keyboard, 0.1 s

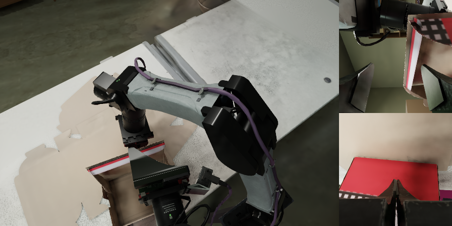R -93 610 188, -11 97 -19, 94 17 28, 0. L -67 455 124, -28 3 96, -3 100 -4, 78. Camera 685, 0 89 46, 100 0 0

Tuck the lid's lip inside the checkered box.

L> r1
